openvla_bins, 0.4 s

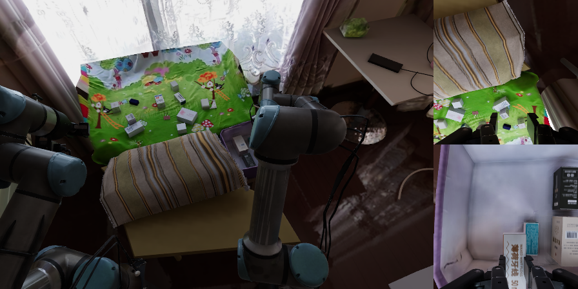R 226 -96 1316, 1 57 82, -93 31 -20, 25. L -422 -33 801, -2 14 99, -100 3 -3, 41. Camera 1179, -1 -57 -82

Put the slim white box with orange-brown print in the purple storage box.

128 149 159 128 128 127 75 128 128 128 128 128 128 117
